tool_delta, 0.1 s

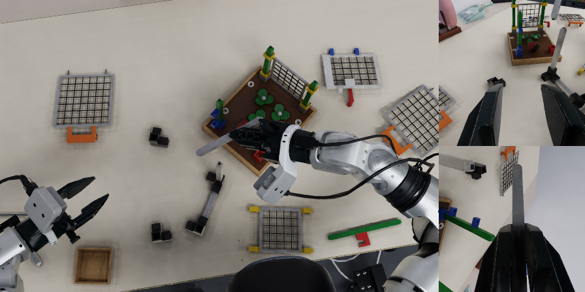R 28 733 237, -83 47 29, -49 -87 1, 10. L -200 764 156, 71 28 64, 67 0 -74, 33. Camera 938, 0 96 29, 100 0 0

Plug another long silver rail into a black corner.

R552521520510513452490 L500500500500500500501
